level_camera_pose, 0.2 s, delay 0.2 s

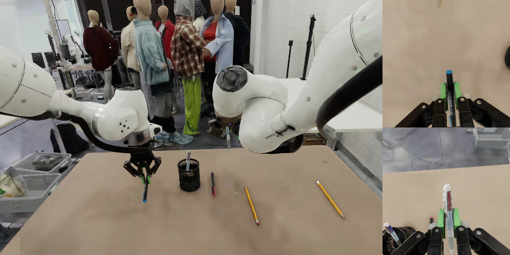R 109 361 734, 8 72 69, 100 -4 -7, 10. L -198 510 654, 0 100 0, 99 0 12, 9. Camera 579, -3 43 90, 100 7 0
R527590434508572569600496493010 L451628414500600500599500512009

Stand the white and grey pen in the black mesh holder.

R512591432512558580599497487000 L451628414500600500599500511000
